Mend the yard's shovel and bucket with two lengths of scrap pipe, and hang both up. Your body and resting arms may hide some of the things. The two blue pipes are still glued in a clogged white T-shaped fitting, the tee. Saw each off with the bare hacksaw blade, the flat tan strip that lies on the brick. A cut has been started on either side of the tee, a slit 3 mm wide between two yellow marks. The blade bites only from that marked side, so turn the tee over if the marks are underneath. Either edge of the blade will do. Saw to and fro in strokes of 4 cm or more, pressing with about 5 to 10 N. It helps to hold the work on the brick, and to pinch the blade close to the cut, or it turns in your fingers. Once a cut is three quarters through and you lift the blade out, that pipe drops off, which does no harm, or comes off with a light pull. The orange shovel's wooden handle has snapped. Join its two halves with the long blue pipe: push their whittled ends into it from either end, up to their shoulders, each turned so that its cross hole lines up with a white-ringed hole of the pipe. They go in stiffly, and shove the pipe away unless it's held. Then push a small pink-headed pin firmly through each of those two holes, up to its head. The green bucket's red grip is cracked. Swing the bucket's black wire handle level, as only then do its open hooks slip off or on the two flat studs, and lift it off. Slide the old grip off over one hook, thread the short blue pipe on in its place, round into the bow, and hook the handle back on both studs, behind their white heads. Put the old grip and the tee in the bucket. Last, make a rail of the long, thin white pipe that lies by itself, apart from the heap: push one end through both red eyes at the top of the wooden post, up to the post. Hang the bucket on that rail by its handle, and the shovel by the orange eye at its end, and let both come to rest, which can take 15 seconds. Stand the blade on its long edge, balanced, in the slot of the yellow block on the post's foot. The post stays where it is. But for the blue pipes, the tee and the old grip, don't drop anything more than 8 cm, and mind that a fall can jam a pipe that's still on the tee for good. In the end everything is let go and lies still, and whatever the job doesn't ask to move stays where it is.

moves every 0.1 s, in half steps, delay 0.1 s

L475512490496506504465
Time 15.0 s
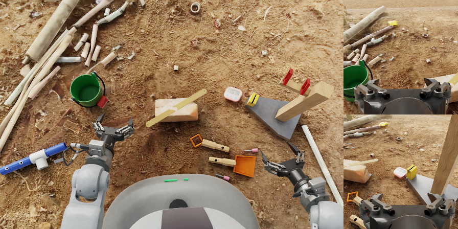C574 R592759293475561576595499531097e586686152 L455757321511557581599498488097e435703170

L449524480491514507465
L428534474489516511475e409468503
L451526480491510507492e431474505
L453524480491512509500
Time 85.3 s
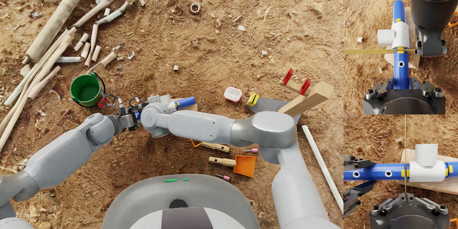C574 R492798322501598518597495525002e569685284 L475793329539583540527531409032e394685239

R495494514
R495494514
R497496510e493486512
R498498504e495488510
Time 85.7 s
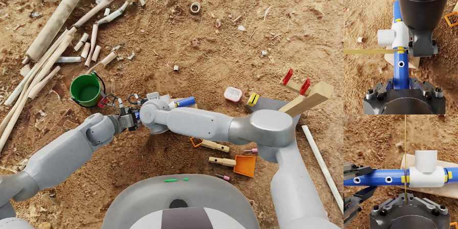C574 R491797325501598518597495524002e568684285 L475793329539583540527531409032e394685239

hold
hold
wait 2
R505510486504500502498
R508518473508500503498
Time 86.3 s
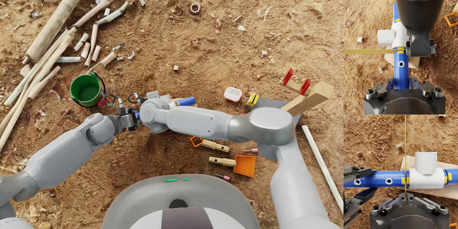C574 R491797325500598520597495524002e568684285 L475793329539583540527531409032e394685239

R514524455
R514522453
R513520457
R513520457
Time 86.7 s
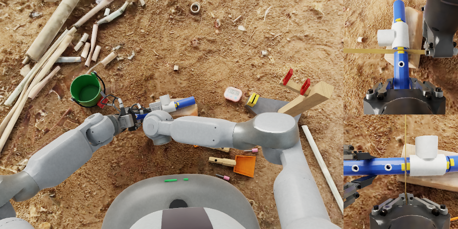C574 R493801317499598522597495524002e572686283 L475793329539583540527531409032e394685239

R505508486e509518483
R497496516e499512490
R494494520
R494492524
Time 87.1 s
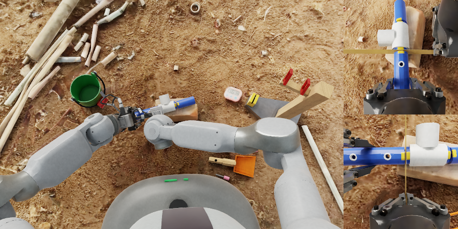C574 R494802316500598521597495525002e572688281 L474793330538583541527532409032e394685239

R494490526 L502500496
R494488532 L504500496
R496490528 L506500494
R498492522 L504500494
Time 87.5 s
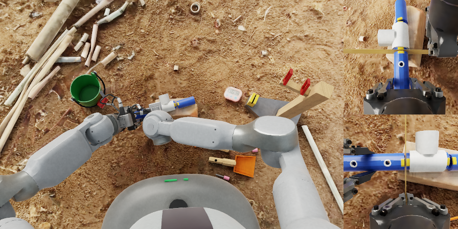C574 R493801319500598521597495525002e571688282 L474793330538583541527532409032e394685239

R498492522 L504500494
R496490526 L506500494
R498490526 L506500494
R498490526 L506500494
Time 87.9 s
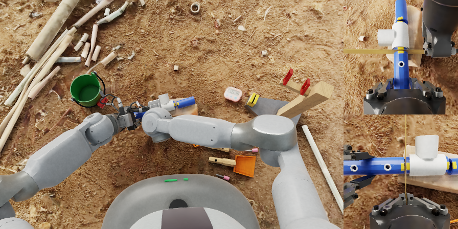C574 R492800321500598520597495525002e570687282 L473793330538583541528532409032e394685239

R498490522 L506500494
R501492518 L506500494
R501494514 L506500494
R501496512 L506502494
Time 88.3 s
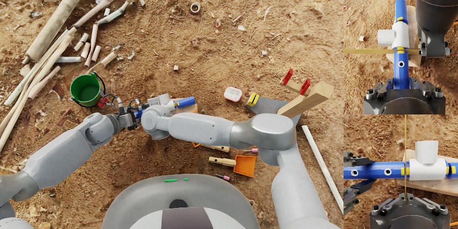C574 R492800322500598520597495525002e569687283 L474793330538583541527532409032e394685239

R501496512 L504502494
R501496512 L504500494
R501496512 L504500496
R501496512 L504502496
R501496512 L506502494
R501494512 L506502494
R501494512 L504502496
R501496512 L504502496
R501496512 L506502494
R501494512 L506502494
R504500500 L504502496
R505506488500498500498 L504502496
R508512481 L504502496
R508514477
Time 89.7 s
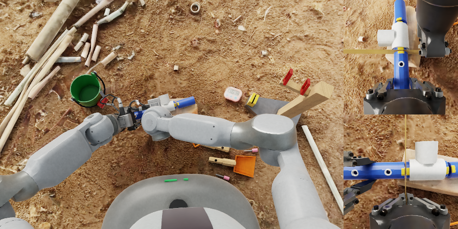C574 R492800322499598521597495525002e570687282 L474793330539583540527531409032e394685239

R508514473
R508514475
R508514477
R508514475
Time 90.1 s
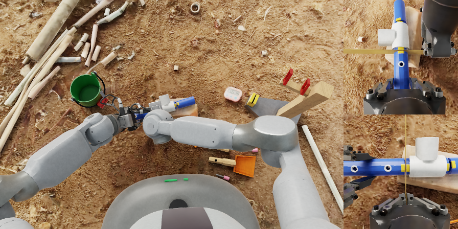C574 R493801320499598522597495525002e571688281 L474793329539583540527531409032e394685239

R508514473
R508516471
R508516471
R508514477
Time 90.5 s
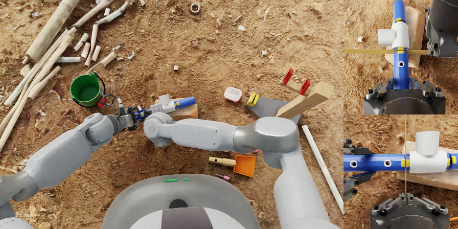C574 R493802318499597522597495525002e572688281 L474793329539583540527531409032e394685239

R506512480
R505510482
R505510484
R505510484
R505508484
R505508486
R505508486
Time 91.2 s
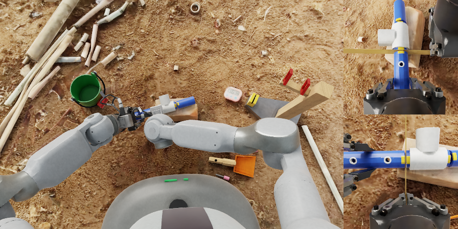C574 R494802317499598522597495525002e572689281 L474793329539583540527531409032e394685239

R503508488
R505508488
R505508488
R503508488
R503508488
R505508488
R505508488
R503508488
R503508488
R500502496 L500498500
R498494504 L500496500
R495482512500500500498
R492472519504500500498
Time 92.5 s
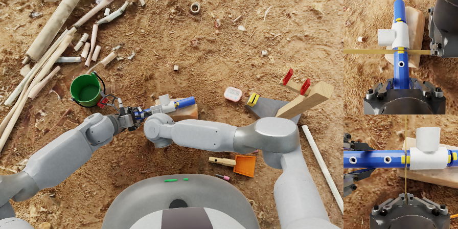C574 R494801317500598521596494526002e572688281 L475793329539583540527531409032e394685239

R488460521506500502498
R489460515506500502498 L498498504
R489468509 L496498504
R492472505504498502498 L496498504
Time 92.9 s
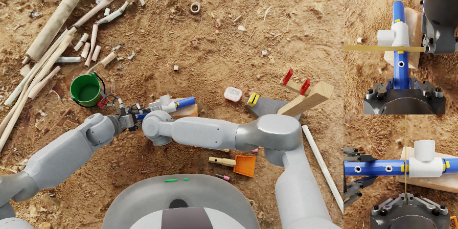C574 R493795320500597524597494525002e573686283 L475793329539583540527531409032e394685239

R492474503 L496498504
R494480500504500502498 L496498504
R498482502e512504495 L496498504
R500484500502500502498 L496498504
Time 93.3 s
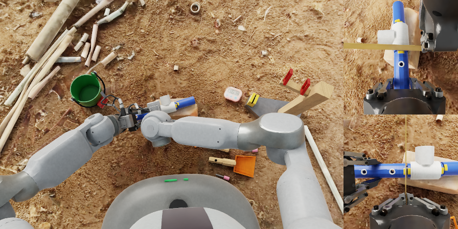C574 R492791320499596527596494526002e575685283 L475793329539583540527531409032e394685239

R500486498502500502498 L496498504
R502486498 L496500504
R500490500 L496500504
R500496502 L496500502
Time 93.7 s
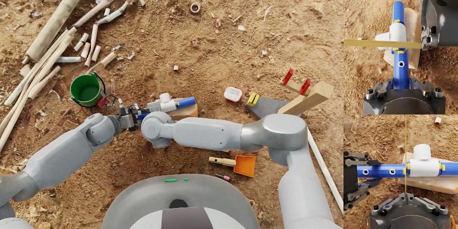C574 R492789319498596527596495526002e576686283 L475793329539583540527531409032e394685239

R502498504 L496500502
R502498504 L496500502
R502498504
R502498504
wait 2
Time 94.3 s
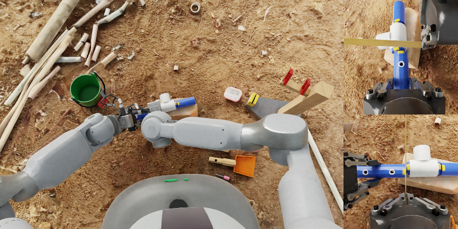C574 R492789320498596527596495526002e578685282 L475793329539583540527531409032e394685239

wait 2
R530496502500506502498
R560490503498514502498
R578490504496520502498
R546494502498512500498
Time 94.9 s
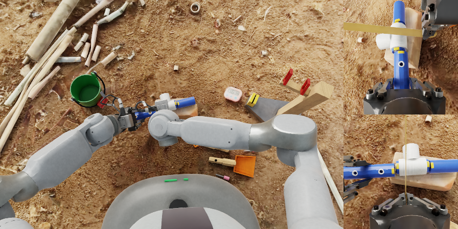C574 R501787321499597526598496518002e583685282 L475793329539583540527531409032e394685239

R546494502498512500498
R556492496496514502498
R578492502496518502498
R548496500498512502498
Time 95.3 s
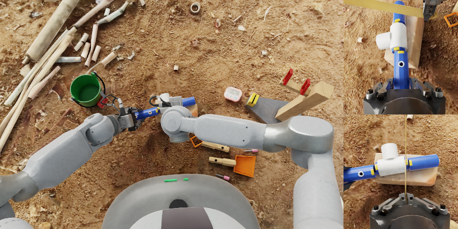C574 R512785322501597524600497508002e592683279 L475793329539583540527531409032e394685239

R546496498498512502498e538500481 L492500499
R559494494496516502498 L482498497
R578492500496520500498 L478498494
R548494502498512500498 L490500493
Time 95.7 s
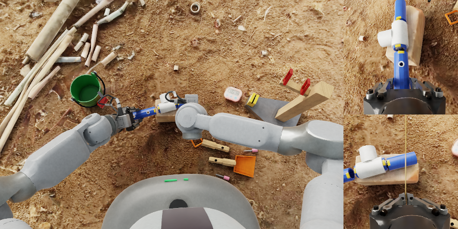C574 R523784322503597522600498498002e601682276 L471793329538583541527532409032e392683238

R546496498498510502498 L489478491
R558496496496514502498 L479454488
R578496500496520502498 L469442490498500498490
R546496500498512500498 L491464491
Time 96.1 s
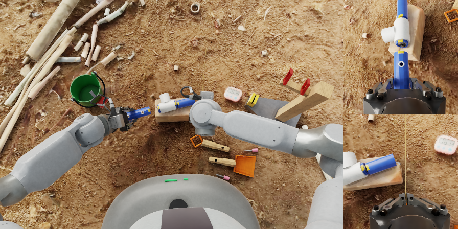C574 R534782322503598520599499488002e609679273 L466786327538583540528531409032e388679236

R546498498498512500498 L498474494495498490490
R557498494496516502498 L501472490487496483490
R580498498496520502498 L488468493485494483490
R550498498498512502498 L494480498493496489490
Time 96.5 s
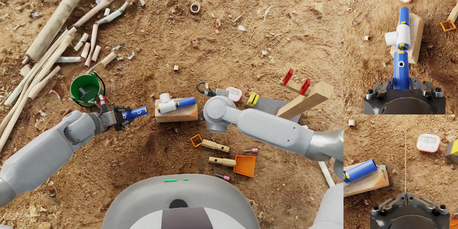C574 R546782322505598518598499478002e615677269 L465780326546582535533521408032e385676234

R548502496498514502498 L498486500493496489490
R557506492496518502498 L506484494487496483490
R579508494496522500498 L500482496485494481490
R548506498498514500498 L496488500491496489490
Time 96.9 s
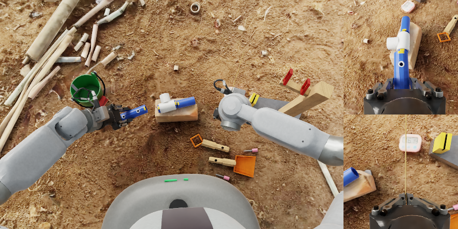C574 R557782322505599515594500467002e621674265 L466776325553579531537510408032e384674234

R547514494496514500498 L498488500491494489490
R551522488496516502498 L506484496487494485490
R565526489496518502498 L502484498489494485490
R549520490496514502498 L500490498491496489490
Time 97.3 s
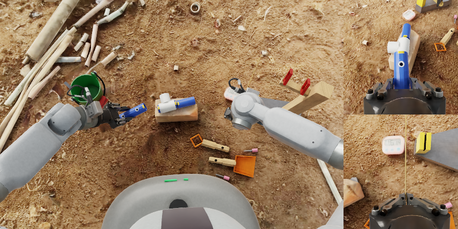C574 R566785321505599513591500458002e625673261 L466773325559576527542500409032e384674234

R533522492498508500498 L502488496489494487490
R521524490e503514482 L506486494487494485490
R519526487e501514482 L504486496489494487490
R515520489 L504492496491496489490
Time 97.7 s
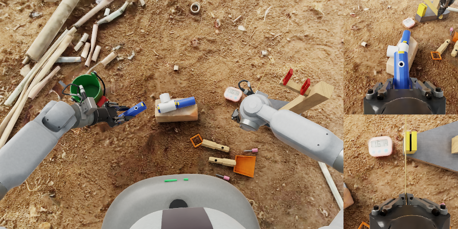C574 R572790319506599512589500455002e627673258 L466770324565572524545489412032e384674233

R512514495 L504494496493498491490
R506510494 L506492496493496491490
R502506494 L508488497491496489490
R500504494 L508488495489496487490
